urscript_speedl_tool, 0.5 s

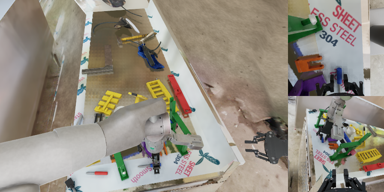R 320 504 264, -87 40 27, 9 -42 90, 17. L 44 667 283, 7 100 1, 7 1 -100, 22. Camera 694, 0 73 68, 100 0 0

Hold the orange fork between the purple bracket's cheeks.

speedl(in_tool([0.000, 0.000, 0.000, 0.00, 0.00, 0.00]), a=5) # right
rq_move(194) # right
speedl(in_tool([0.000, 0.000, 0.014, 0.00, 0.00, -0.01]), a=5) # left
rq_move(255) # left
